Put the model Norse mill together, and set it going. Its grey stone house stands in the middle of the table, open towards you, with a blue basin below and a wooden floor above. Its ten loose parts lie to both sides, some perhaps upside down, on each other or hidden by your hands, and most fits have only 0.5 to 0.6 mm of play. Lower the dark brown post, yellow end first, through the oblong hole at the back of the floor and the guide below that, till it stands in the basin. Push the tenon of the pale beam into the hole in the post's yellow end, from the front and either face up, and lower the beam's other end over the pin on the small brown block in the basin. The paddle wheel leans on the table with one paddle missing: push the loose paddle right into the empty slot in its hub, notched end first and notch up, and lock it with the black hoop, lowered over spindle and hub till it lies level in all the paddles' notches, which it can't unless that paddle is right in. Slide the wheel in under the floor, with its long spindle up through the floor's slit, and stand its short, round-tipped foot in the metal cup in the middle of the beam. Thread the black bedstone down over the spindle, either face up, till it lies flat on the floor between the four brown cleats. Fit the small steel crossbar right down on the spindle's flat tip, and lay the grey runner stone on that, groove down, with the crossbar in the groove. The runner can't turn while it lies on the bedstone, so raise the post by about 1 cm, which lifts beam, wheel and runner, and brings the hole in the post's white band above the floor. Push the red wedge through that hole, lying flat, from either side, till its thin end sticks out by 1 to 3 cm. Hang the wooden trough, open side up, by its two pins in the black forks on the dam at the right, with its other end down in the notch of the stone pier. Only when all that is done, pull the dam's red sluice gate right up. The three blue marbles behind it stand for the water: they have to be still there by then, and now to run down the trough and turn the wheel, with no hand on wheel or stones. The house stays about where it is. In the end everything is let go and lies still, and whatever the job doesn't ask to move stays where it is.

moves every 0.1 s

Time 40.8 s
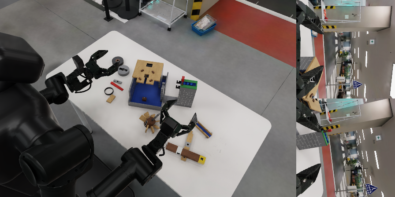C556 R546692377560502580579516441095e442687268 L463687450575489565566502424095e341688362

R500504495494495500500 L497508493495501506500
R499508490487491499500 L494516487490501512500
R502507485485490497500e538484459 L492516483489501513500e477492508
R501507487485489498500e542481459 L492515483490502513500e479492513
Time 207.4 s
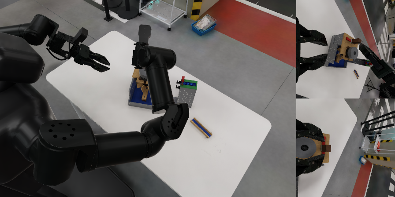C556 R501689441511572568599500484043e510648322 L453695432576565504506499400026e323644423

R514503464495494498500
R516507462494493498500
R513505475496497498500
R513506476496497498500
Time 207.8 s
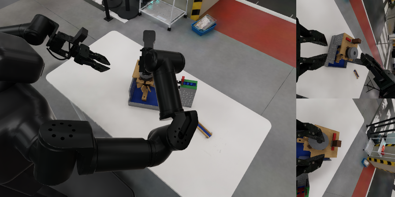C556 R505690430507576565600498492043e515646313 L453695432576565504506499400026e323644423

R512508469494493499500
R520509463493493498500
R514507476496497498500
R515510477495497498500
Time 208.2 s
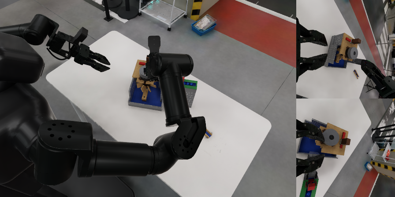C556 R509691419502580561600497501043e518642306 L453695432576565504506499400026e323644423

R517514471494493498500
R524514466493493497500e511480475
R515510477495497498500e508484484
R518511479495497497500
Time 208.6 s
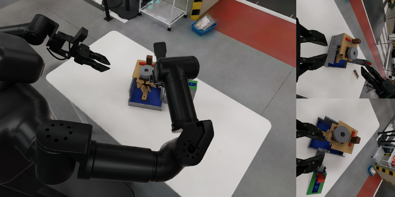C556 R515695410499583555599495510043e521636299 L453695432576565504506499400026e323644423

R520515474494493498500
R527517469493493498500
R518512479495497498500
R517513479495497498500
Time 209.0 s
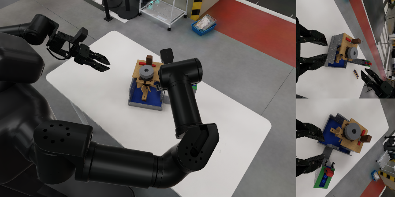C556 R522699402496587550598494519043e523632294 L453695432576565504506499400026e323644423

R520516475494493499500
R527518469493494498500
R519513478495497498500
R519514479495497498500
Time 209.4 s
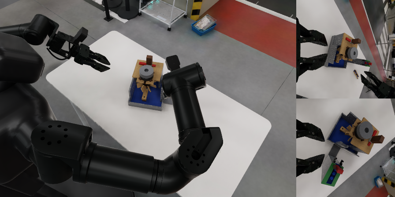C556 R529703394493590544595493529043e524629289 L453695432576565504506499400026e323644423

R523516475494494499500
R528519469493494498500
R520514479495497498500
R519515481495497499500
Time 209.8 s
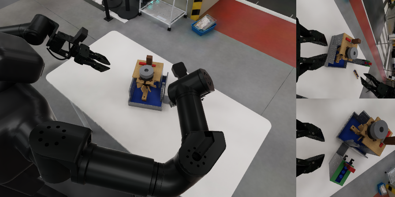C556 R537708386491592537592494538043e524627286 L453695432576565504506499400026e323644423

R524517478494494499500
R529521473493495499500
R519514482495498499500
R520515484495498499500
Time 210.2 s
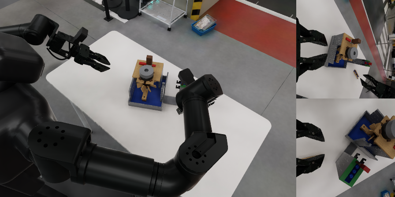C556 R545713379489595530589495546043e524626286 L453695432576565504506499400026e323644423

R525518483495495498500
R531523479494495498500
R519516485495497499500
R520517487495498499500
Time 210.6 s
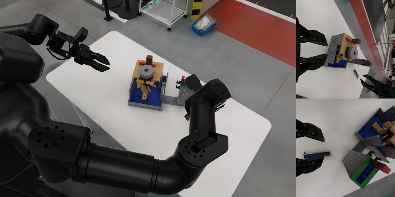C556 R553719374489597524585496552043e524627288 L453695432576565504506499400026e323644423

R525520488495495499500
R528522485495496499500e497513514
R520519487496498499500e497512511
R514517491497499500500
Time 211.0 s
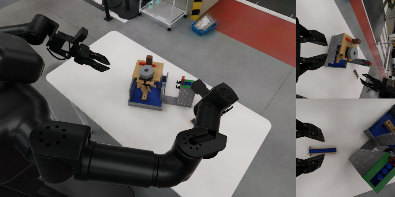C556 R562725371489598518581498559043e523631294 L453695432576565504506499400026e323644423

R512516493497498500500
R510517492497499499500
R508515492
R507512492498500500500
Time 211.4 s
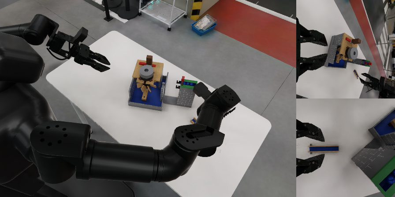C556 R566730370489598516579499561043e522633298 L453695432576565504506499400026e323644423

R507511492497500500500
R506511493
R505510494498499500500
R505510493
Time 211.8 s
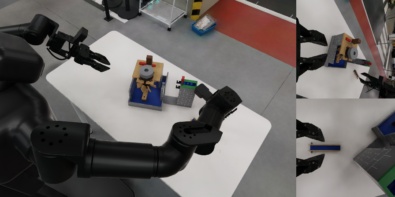C556 R567732370488598514578500563043e521635301 L453695432576565504506499400026e323644423

R505509493
R503507493
R502505494
R502504494
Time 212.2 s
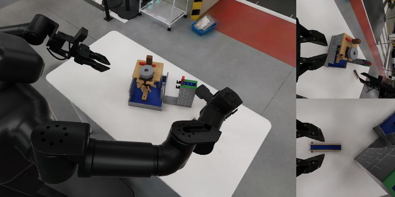C556 R568733369488598514578500563043e521636302 L453695432576565504506499400026e323644423

R501504494
R501504494
R501504494
R502502496
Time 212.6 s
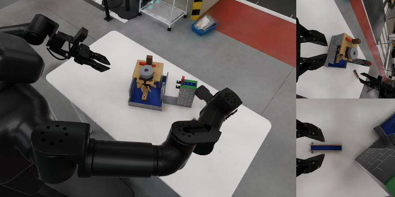C556 R568734369488598513578501562043e521636302 L453695432576565504506499400026e323644423

R502501497
R501501498
hold
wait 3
R500507501
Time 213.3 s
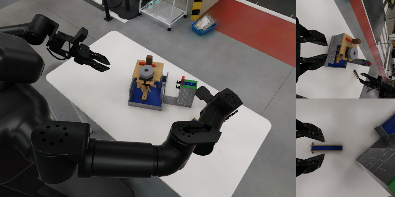C556 R569735368489598513578501562043e521636302 L453695432576565504506499400026e323644423

R499512502
R497511502
R498509502500499499500
R499508502
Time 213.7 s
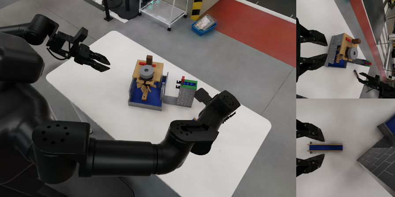C556 R569739368490599513578500562043e520638304 L453695432576565504506499400026e323644423

R497508502
R498507502
R499505501
R499505502
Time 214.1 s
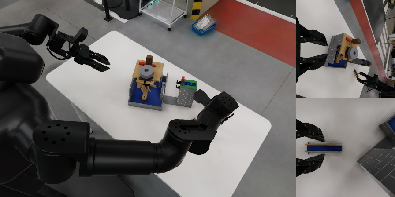C556 R568741368490599513578500562043e519639305 L453695432576565504506499400026e323644423

R498507502
R498505502
R499502501500500501460
R500500502500500500460
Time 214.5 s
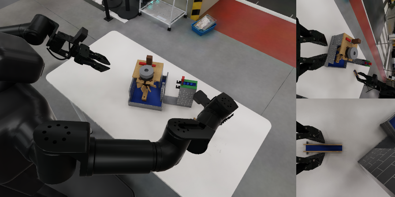C556 R568743368490599513578500562030e519640307 L453695432576565504506499400026e323644423

R498499502500500500467
R498499502500500500476
R499499502500500500476
R500499501500500500476
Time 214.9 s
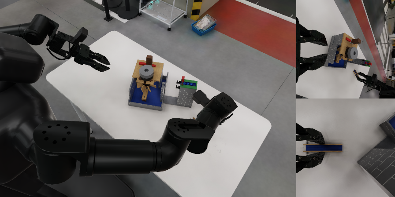C556 R568743369490599513578500562026e519640306 L453695432576565504506499400026e323644423

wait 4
R499486500
R498472499
R483466495500496498490
R467469489499493496490
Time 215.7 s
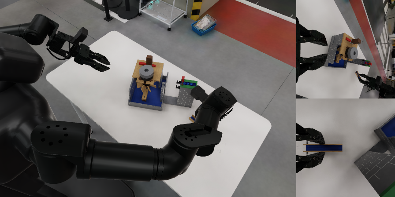C556 R563733367491599511577500564026e522634297 L453695432576565504506499400026e323644423

R456472486498492496490
R455471486498492496490
R456471493498490496490
R457471499498489495490
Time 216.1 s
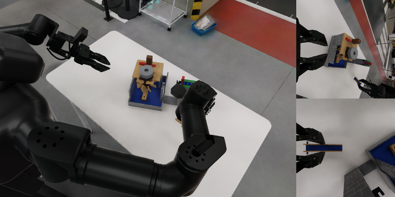C556 R545721363497600506568498573026e524626285 L453695432576565504506499400026e323644423

R459471509497488494490
R461471515497487494490
R463470526497485493490e501497523
R465471532496485493490e501497533
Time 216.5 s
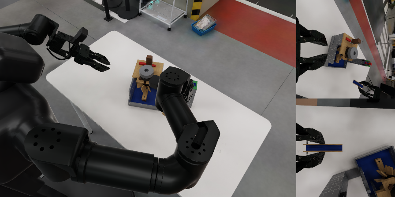C556 R531709369506600500554497584026e524623289 L453695432576565504506499400026e323644423

R471476536498487495490
R480481533498489495490
R486485527498491495490
R491487530498492495490
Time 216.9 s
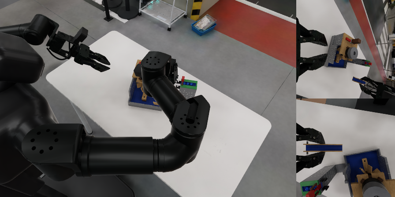C556 R523702382513599497540497592026e523620303 L453695432576565504506499400026e323644423

R495489533498492495490
R496491532498492496490
R500494532498494497490
R505495534498494497490
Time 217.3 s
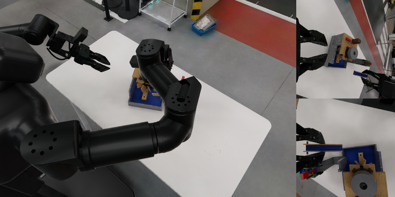C556 R522699395518598496530498595026e520618316 L453695432576565504506499400026e323644423

R506496536498494497490
R507497535499495497490
R506499530499496497490
R506500525499497497490
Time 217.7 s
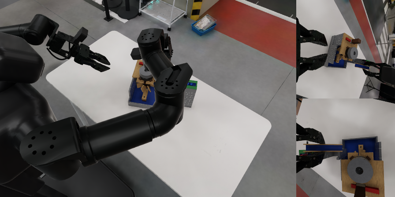C556 R525698407522597495524499597026e515618327 L453695432576565504506499400026e323644423

R504500520499497498490
R502500513
R502505507
R501509504
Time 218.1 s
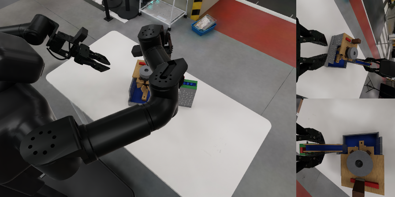C556 R526698412524597495522500598026e513618332 L453695432576565504506499400026e323644423

R500511502500499500490
R500510502
R500509502
R500508503
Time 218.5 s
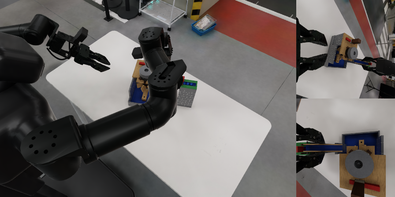C556 R527702413524597495521500598026e512620333 L453695432576565504506499400026e323644423

R500508503499499499490
R500507502
R499504501
hold
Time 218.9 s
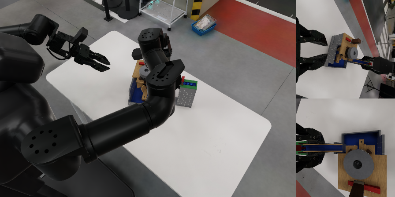C556 R527704414525597494521500598026e511621334 L453695432576565504506499400026e323644423

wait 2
R500503500
R500505500
R500504499
R500503499
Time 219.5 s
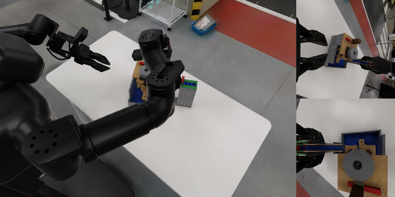C556 R527705414525597495520500598026e511621334 L453695432576565504506499400026e323644423

R500502500
R500502500
hold
R500501500
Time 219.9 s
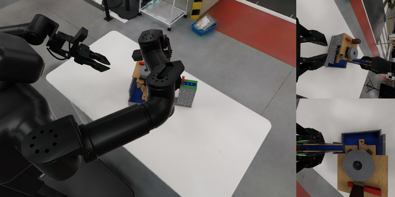C556 R527706414525597495521500598026e511622334 L453695432576565504506499400026e323644423

hold
R500502500
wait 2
R500501500
R499501500
R500501500
R500502500
R500502500
R500503500
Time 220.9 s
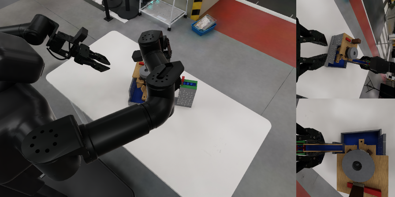C556 R527707414525597495520500598026e510622335 L453695432576565504506499400026e323644423

R500502500
hold
R500501500
R500502500
R500502500
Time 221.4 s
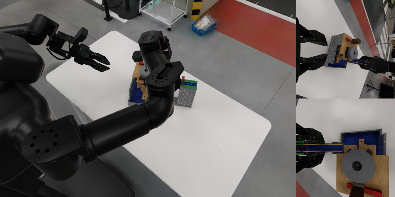C556 R527707414525597495520500598026e510623335 L453695432576565504506499400026e323644423

R500502500
R500502500
R500502500
hold
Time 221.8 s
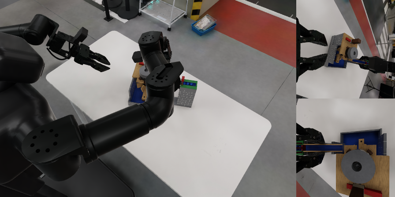C556 R527708414525597495520500598026e510623335 L453695432576565504506499400026e323644423

R500502500
R500502500
R500502500
R500502500
R500503500
R500505500
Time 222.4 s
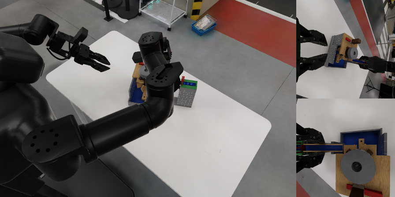C556 R527709414525597495520500598026e510623335 L453695432576565504506499400026e323644423

R500500500
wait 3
R500501500
R500502499
R500504500
R500506500
R500507500
